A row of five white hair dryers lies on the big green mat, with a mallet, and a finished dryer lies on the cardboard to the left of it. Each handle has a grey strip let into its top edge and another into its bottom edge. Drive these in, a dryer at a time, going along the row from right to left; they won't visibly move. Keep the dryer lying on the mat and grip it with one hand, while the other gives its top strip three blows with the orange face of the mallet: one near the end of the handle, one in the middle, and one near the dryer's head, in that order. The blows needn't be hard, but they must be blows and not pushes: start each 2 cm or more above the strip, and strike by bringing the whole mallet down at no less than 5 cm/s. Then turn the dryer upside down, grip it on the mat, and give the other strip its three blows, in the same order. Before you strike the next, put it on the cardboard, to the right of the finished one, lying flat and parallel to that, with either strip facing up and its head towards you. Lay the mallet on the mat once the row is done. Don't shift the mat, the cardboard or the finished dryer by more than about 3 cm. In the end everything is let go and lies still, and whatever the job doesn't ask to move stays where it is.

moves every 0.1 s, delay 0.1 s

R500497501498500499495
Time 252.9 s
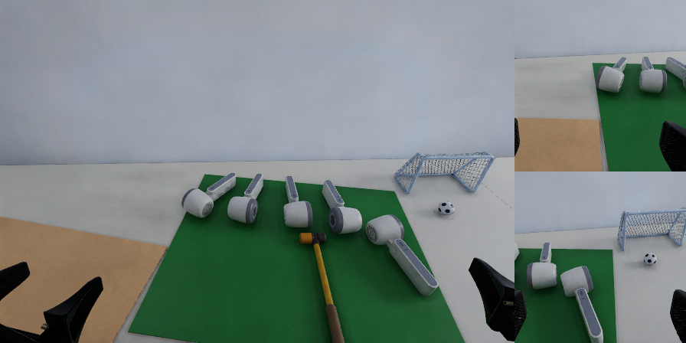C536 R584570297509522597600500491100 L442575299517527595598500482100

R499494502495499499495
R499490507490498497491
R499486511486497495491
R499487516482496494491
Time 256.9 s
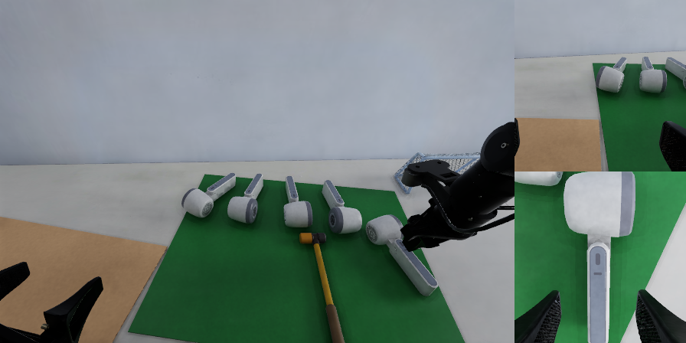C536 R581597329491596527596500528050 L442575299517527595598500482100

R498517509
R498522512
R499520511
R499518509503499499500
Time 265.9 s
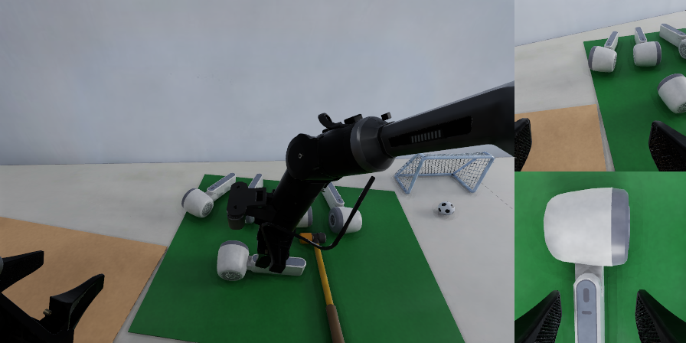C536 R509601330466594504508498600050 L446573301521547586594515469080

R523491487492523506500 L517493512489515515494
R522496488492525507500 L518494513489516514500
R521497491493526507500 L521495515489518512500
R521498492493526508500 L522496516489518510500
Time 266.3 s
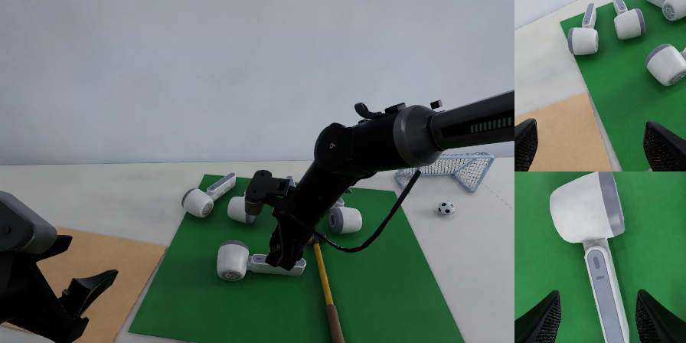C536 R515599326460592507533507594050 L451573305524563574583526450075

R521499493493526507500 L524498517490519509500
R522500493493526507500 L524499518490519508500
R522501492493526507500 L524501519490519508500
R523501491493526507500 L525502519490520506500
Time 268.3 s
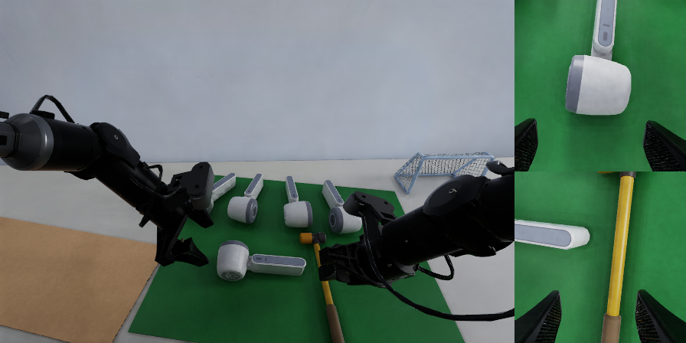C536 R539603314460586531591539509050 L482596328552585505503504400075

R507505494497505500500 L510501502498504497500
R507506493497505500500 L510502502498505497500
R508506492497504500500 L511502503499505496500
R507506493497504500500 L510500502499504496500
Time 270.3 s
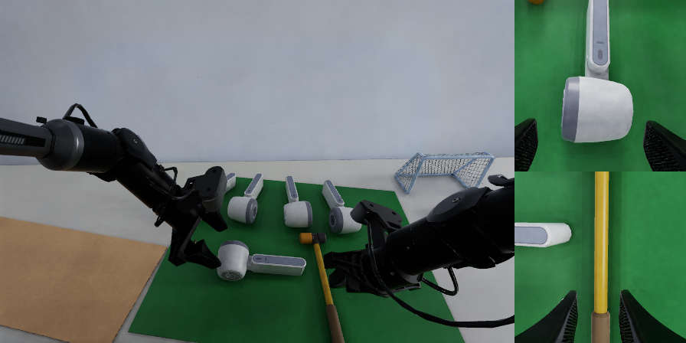C536 R541609313462587530592540501026 L489600328556583499496501400075

R492515507 L508516498
R493513507 L506514499
R493511507 L505513500
R493510506 L504512500
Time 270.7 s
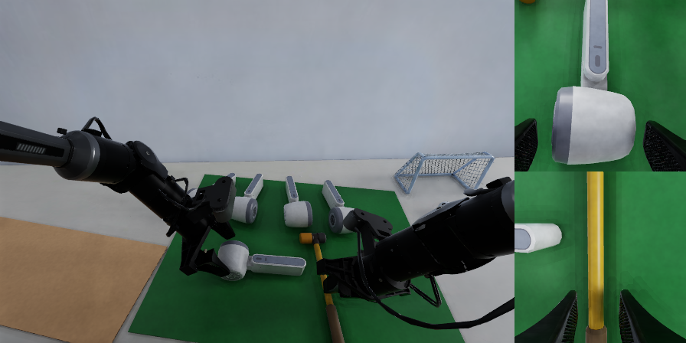C536 R539613314462588530592540501026 L492604328556583499496501400075

R493508506 L503511500
R493508506 L503511499
R493508506 L503511499
R494507505 L502510499
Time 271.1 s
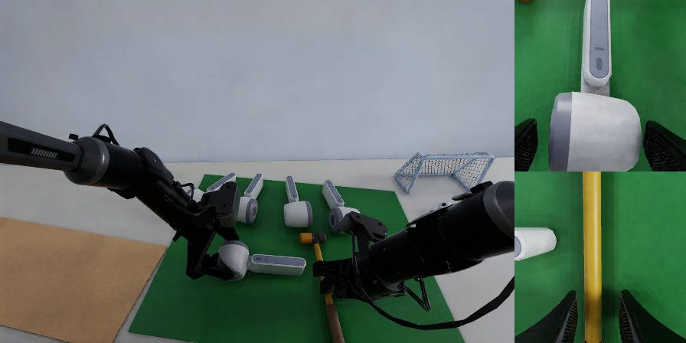C536 R539616315462588530592539501026 L494606328556583499496501400075

R495505504 L500508499
R496503503 L499505500
R497503502 L498504499
R497503501 L498503499
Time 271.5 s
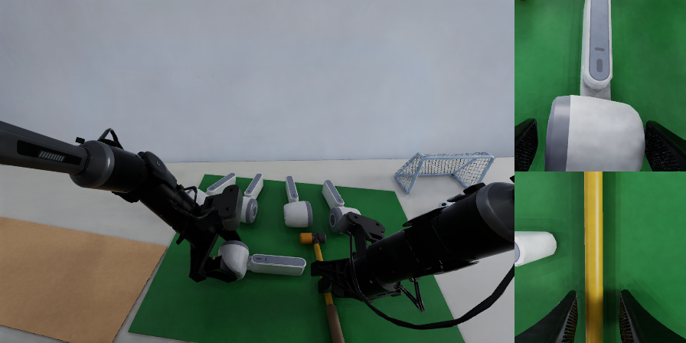C536 R538616316462587531592540501026 L494607328556583499496501400075

R497503501 L498503499
R497503501 L498503500
R498503500 L498503500
R499503499 L499502500
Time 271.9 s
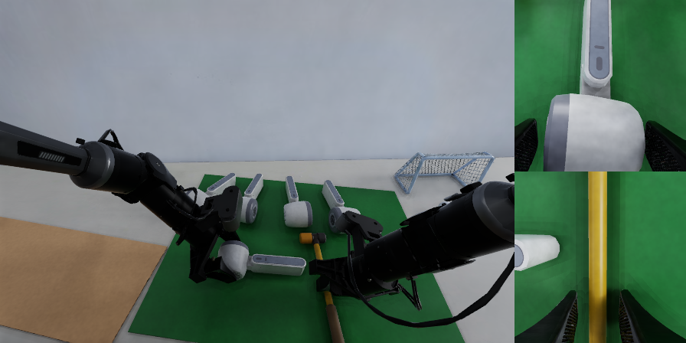C536 R537616316462587531592540501026 L494608328556583500497502400075

R500503498
R500503498
R501503498
R501503498
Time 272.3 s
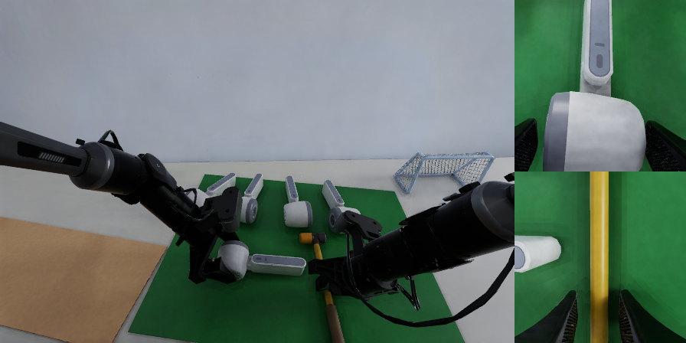C536 R537616317462587532592540501026 L494608327555583500497502400075

R501503498
R500502498
R501502498
R501503498
R501502498499500499474 L500500500500500499495
R501502498499500499474 L500500500500500499495
R500501499499500500488 L500500500499500500491
R500501499500500500489 L499499500499499500491
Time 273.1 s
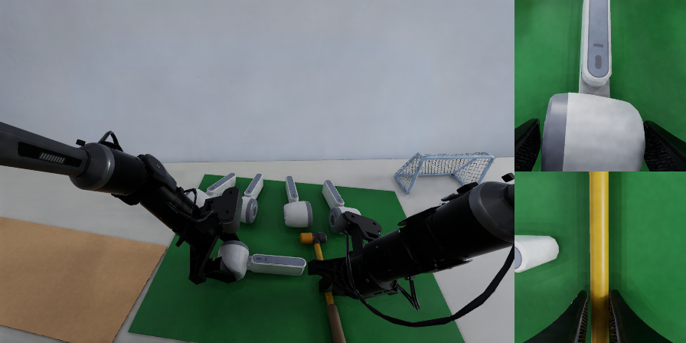C536 R537616317462587531592539501012 L494608327556583499496502400068

R500501499500500500489 L499499500500499500491
L499499501500500500491
L499499500500500500491
L499499500500500500491
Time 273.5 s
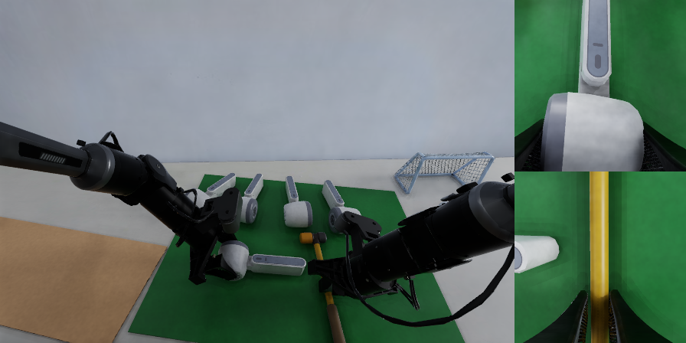C536 R537616317462587531592539501012 L494608327556583499496502400055

L499499500500500500491
L500499500500500500491
L500499500500500500495
L500499500500500500495
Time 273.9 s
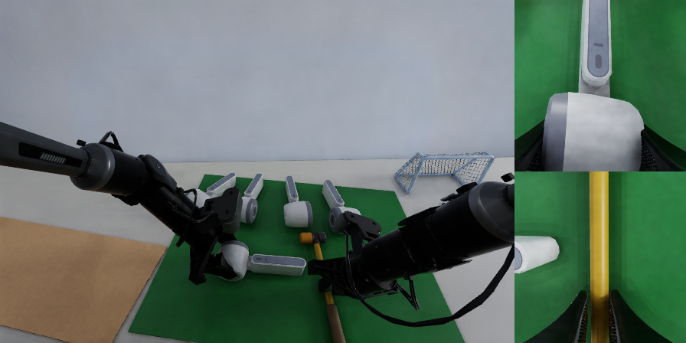C536 R537616317462587531592539501012 L494608327556583499496502400053

R503494499502498499490 L500499500500500500495
R505488499504497498490 L500499500500500500506
R514481500508495494490
R522474502513492491490
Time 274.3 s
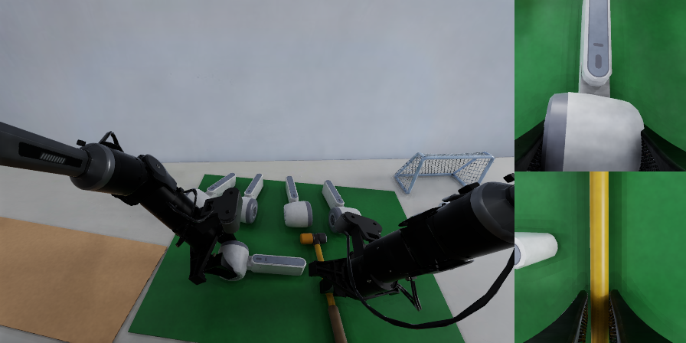C536 R539616315464588531593536504012 L494608327556583499497502400053

R528472509516490487490
R532474513517489485490
R535478517516488482490
R537480518516488481490
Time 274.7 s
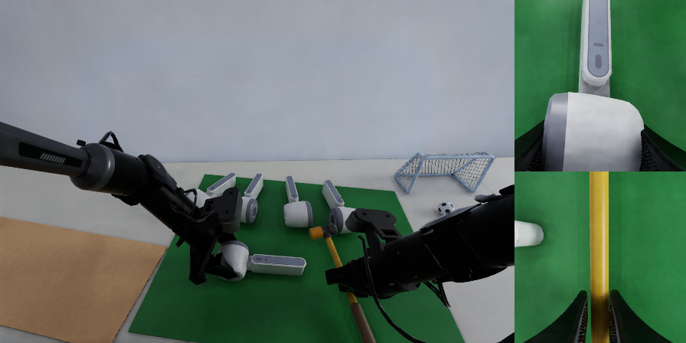C536 R548611316473588539596520520012 L494608327556583499497501400053

R536480521515488481490
R536479522515489481490
R534478524516489481490
R533476525516488480490
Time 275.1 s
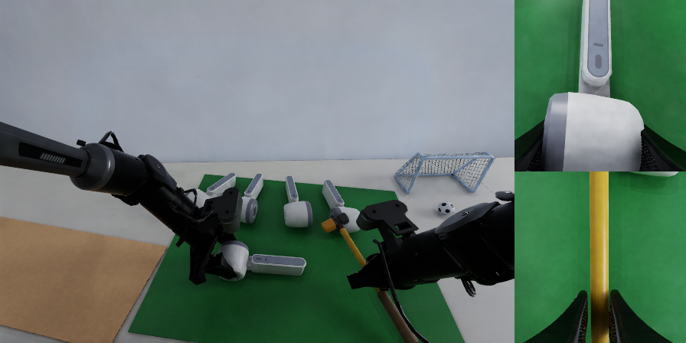C536 R559608321485587546593497536012 L494608327556583499497501400053

R530474526517488480490
R529473527517488481490
R526471528517487482490
R524470529517488483490
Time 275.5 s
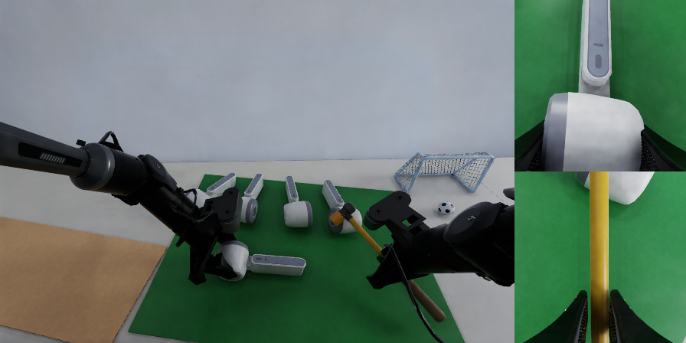C536 R568604328495583555583473549012 L494608327556583499497502400053

R520468530518487483490
R517466530518487483490
R513465530518487484490
R511465529518486484490
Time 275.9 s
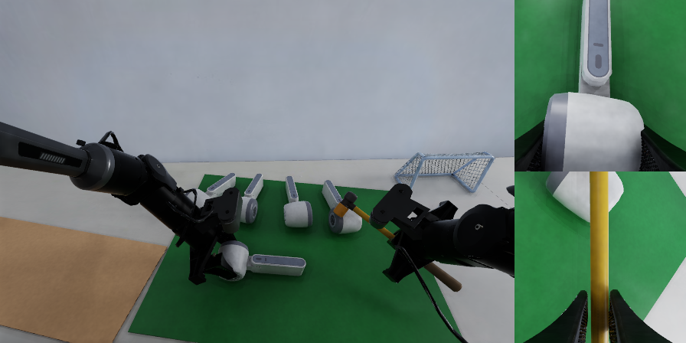C536 R573599335499576565567452557012 L494608327556583499496501400053

R507465528518485485490
R504465528518484485490
R499466526518483486490
R496467524517483487490
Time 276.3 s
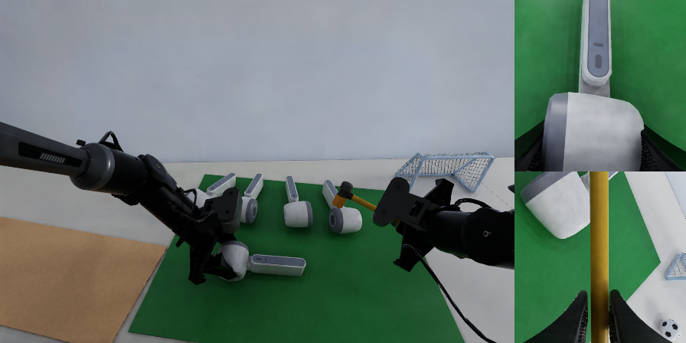C536 R575592342498567574546434560012 L494608327556583499496501400053

R492468522517482488490
R489469520517481489490
R485471518516480490490
R482472515516480492490
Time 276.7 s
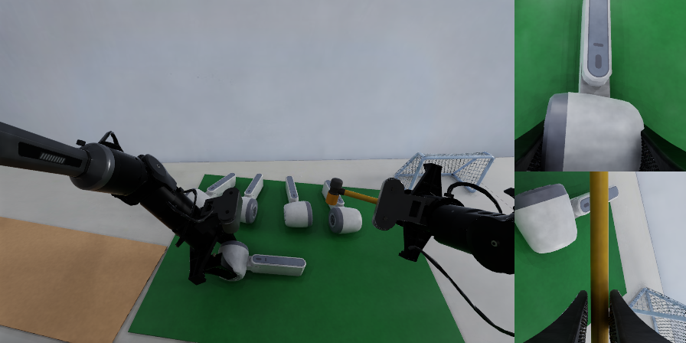C536 R571587347489558580521422559012 L494608327556583499496501400053

R479474511515479493490
R476475509514478494490
R474477505513477495490
R472479502512477496490
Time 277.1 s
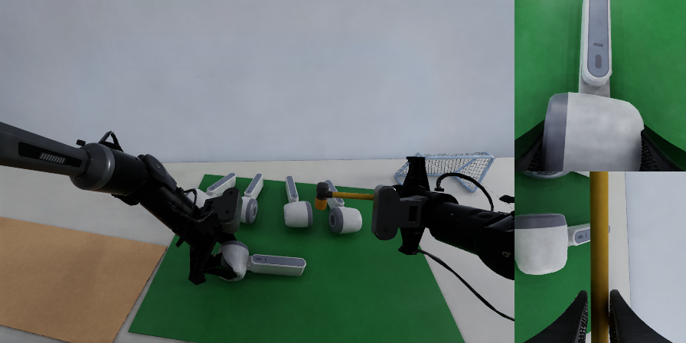C536 R564585349473553581499416554012 L494608327556583499496501400053

R471481498512477497490
R472483497511478499490
R480483499509484500490
R484485498507486501490
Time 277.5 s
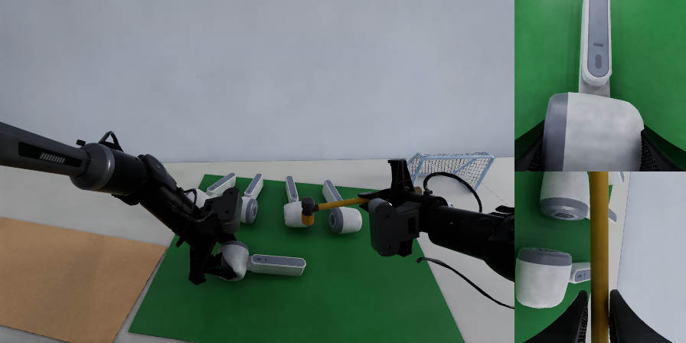C536 R555585347456550575483414547012 L494608327556583499496501400053

R487485498506489501490
R488485499506490502490
R489485500506492503490
R491485501505493503490
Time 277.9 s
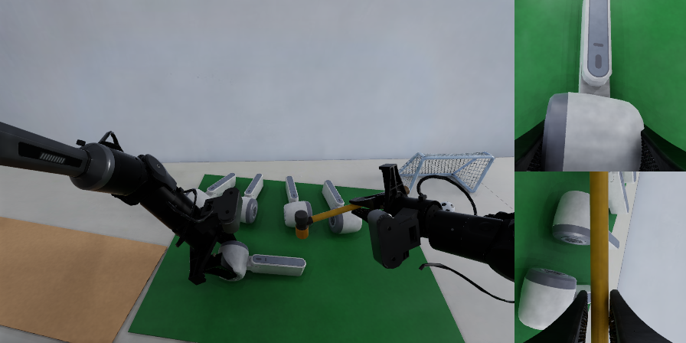C536 R550586344447549569476413544012 L494608327556583499496501400053

R493486502505494503490
R494486502505494503490
R494487502504495503490
R495486503504496503490
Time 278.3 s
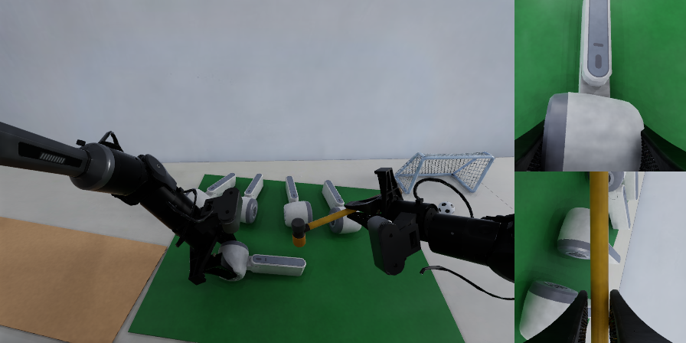C536 R548587342442550565473413542012 L494608327556583499496501400053

R497485505504498503490
R499483506505500504490
R500483507505500504490
R500483507505500504490
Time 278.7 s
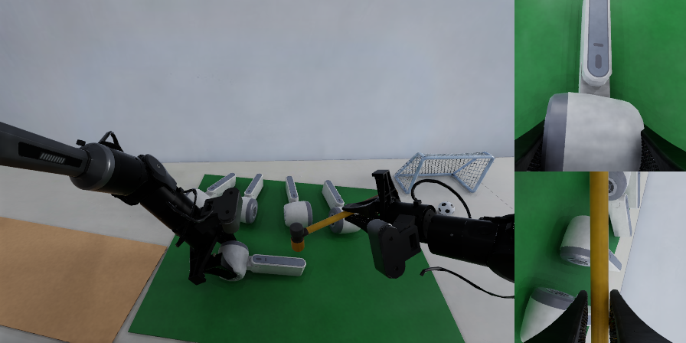C536 R547587342441549564472413541012 L494608327556583499496501400053

R501483507504501503490
R501486506503501503490
R500490503503500502490
R500492502
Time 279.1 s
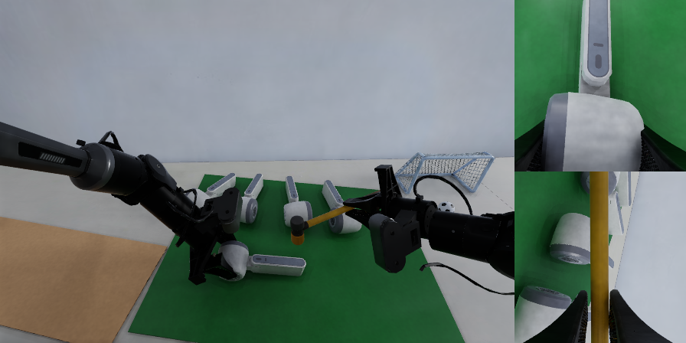C536 R548584344440546566475412540012 L494608327556583499496501400053

R499495501
R500498500
hold
hold
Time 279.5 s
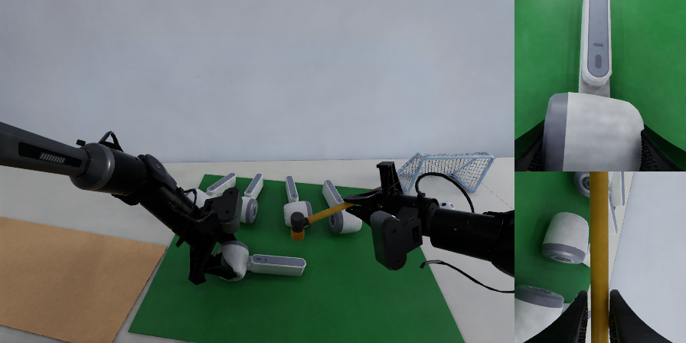C536 R548583344440545566476411538012 L494608327556583499496501400053

hold
R500503498
R501506497
R501508496
R502511494
R503515493497502500490
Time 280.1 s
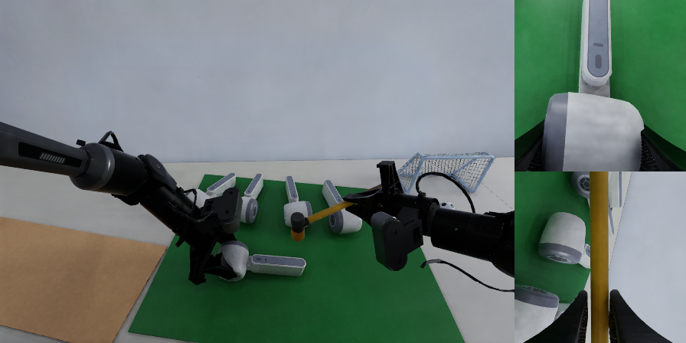C536 R547583343439544566474410535012 L494608327556583499496501400053

R504515493497502500490
R503513495497502501490
R502510496497502501490
R502508497497502501490
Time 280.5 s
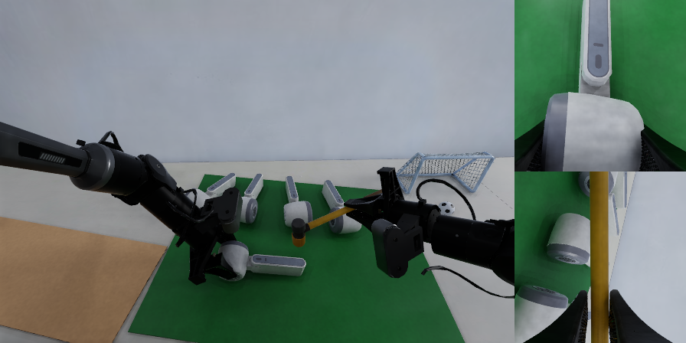C536 R548585342440544566474410536012 L494608327556583499496501400053

R502507497497501501490
R501508497
R501508497
R500506497
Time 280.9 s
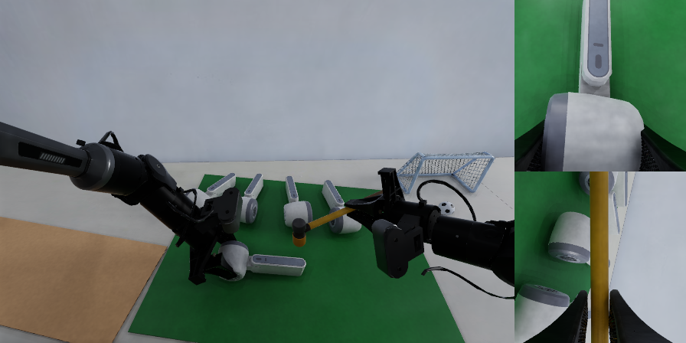C536 R548586342440544566474411537012 L494608327556583499496501400053

R500504497
R501502499
hold
hold
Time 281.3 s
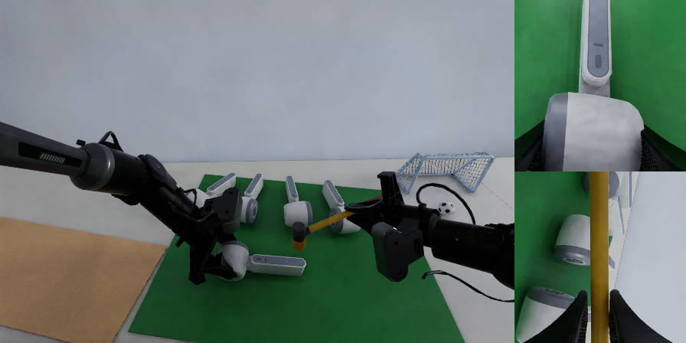C536 R548587342440545566475411538012 L494608327556583499496501400053

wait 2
R500500500
R499501500
R499516497
R499530493
R499540491
R500531493
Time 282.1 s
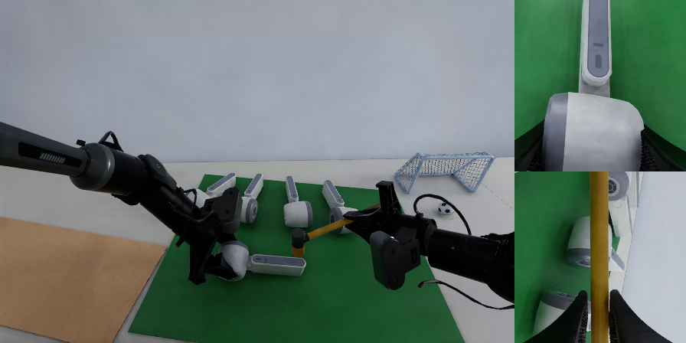C536 R549595340440546565476411540012 L494608327556583499496501400053

R499511498503500498490
R498497500502499497490
R490485502501499497490
R482475505
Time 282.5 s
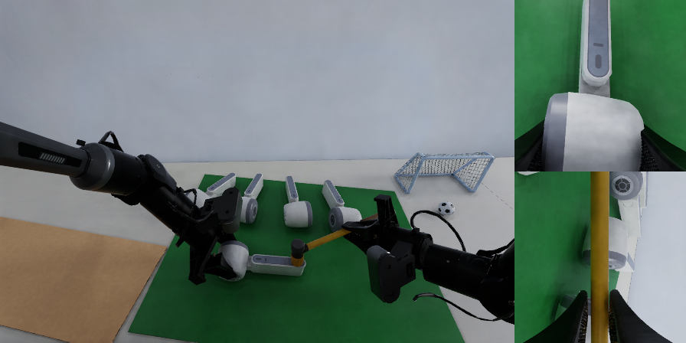C536 R548596340440544567477411539012 L494608327556583499496501400053

R476467507
R480471507
R487497503
R493521498
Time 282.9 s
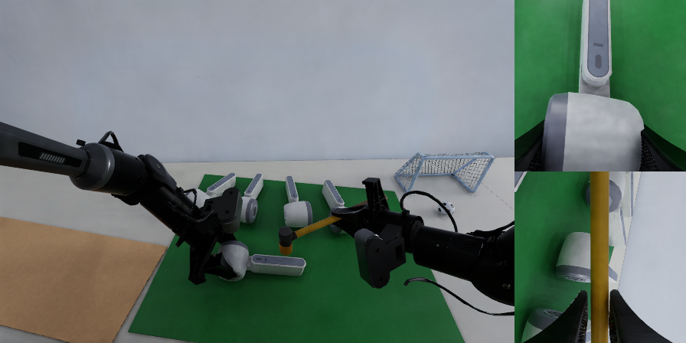C536 R542589341440545566476411539012 L494608327556583499496501400053

R494536494
R495528494
R496509497
R497496499501498498490
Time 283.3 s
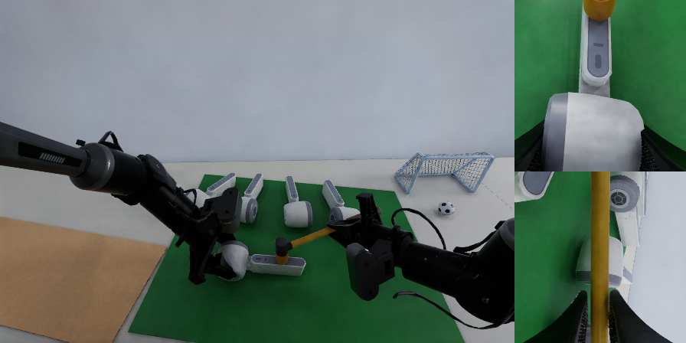C536 R541597340441544568478411539012 L494608327556583499497501400053

R488485501500497498490
R480473504500497498490
R473465506
R477469507
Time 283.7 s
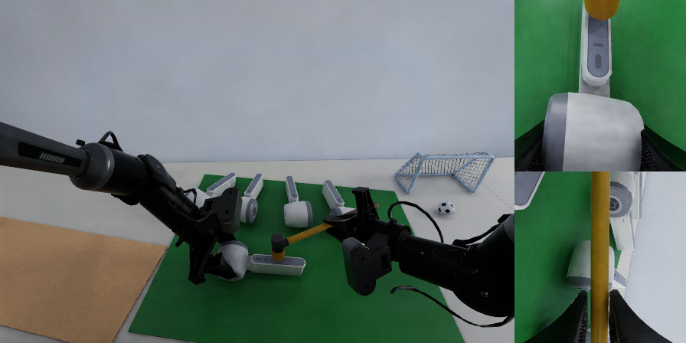C536 R537591341440545566476411539012 L494608327556583499497501400053

R485495502
R491520498
R494535495
R495528494
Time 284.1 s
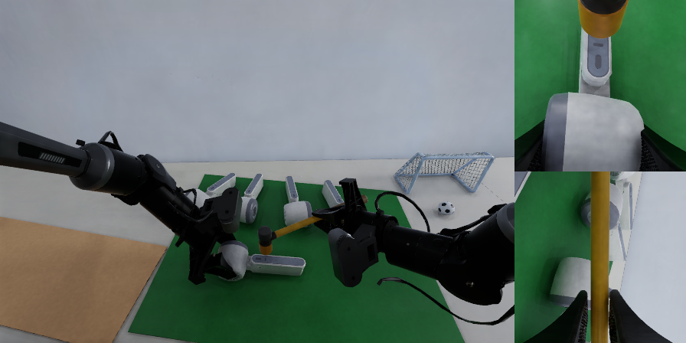C536 R533594341440546566476411540012 L494608327556583499497501400053

R496509497
R496495499502499498490
R500488500503499498490
R504482502505499499490
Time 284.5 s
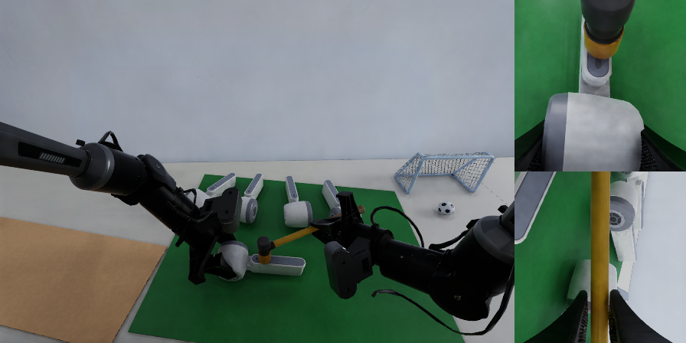C536 R533596340441545567477411539012 L494608327555583499497501400053

R514475505506501500490
R524471506507502500490
R523473505506502501490
R527478503505503500490 L500496500
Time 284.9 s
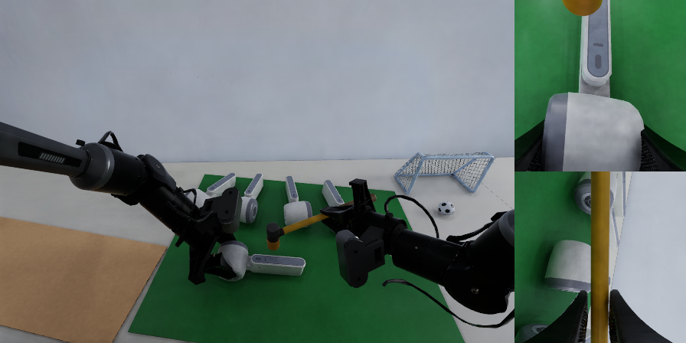C536 R541587343443539572480408533012 L494608327556583499497502400053

R532481502504503500490 L501491500
R536481501504504500490 L501487500
R538482499503504500490 L506481498499500497500
R538484497502504500490 L511476495499500495500
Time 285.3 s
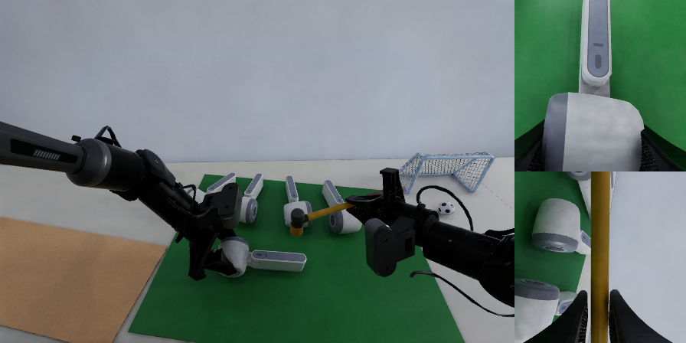C536 R552582344447537577482407532012 L494604328556583500497502400053

R538486496502504499490 L514473494499500494500
R539489493501505499490 L523471493498500491500
R539491490500505499490 L530470492498500488500
R539492489500505499490 L533470491498500486500
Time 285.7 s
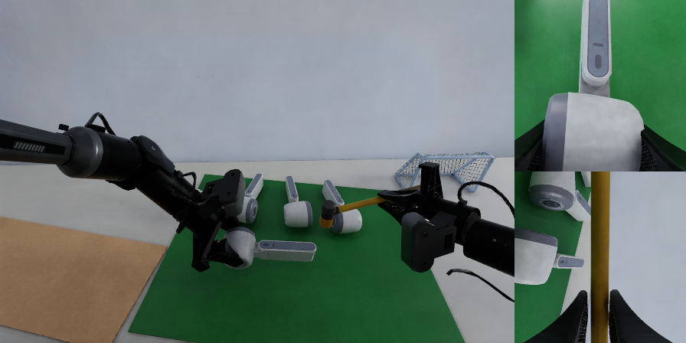C536 R567579343453536581485407533012 L500596327563578500497502400053

R538494486499505498490 L535469491498500485500
R537496484499505498490 L535469492499501485500
R537497482498505499490 L536469492499501485500
R536499479497505499490 L536469491499501484500
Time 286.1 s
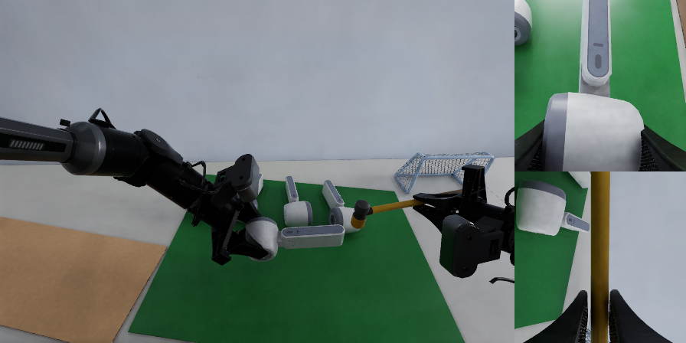C536 R583578338461538584488408536012 L511586324575566499498501400053

R535500477496505499490 L535468491499501484500
R530501479497505499490 L532471492499501486500
R523501482497504499490 L527475493500501488500
R518500484497503499490 L522478494500501490500
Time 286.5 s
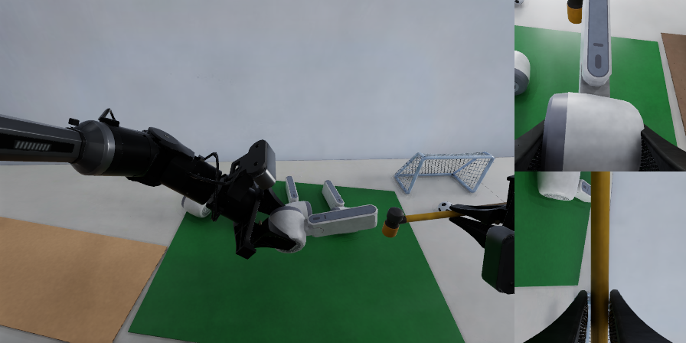C536 R593579332467541585490409540012 L519578323583556499498501400053

R510499489 L515485496480489494500
R504499494 L509491497461478497500
R500499498 L505495497445470499500
R499498500 L503497498440467500500
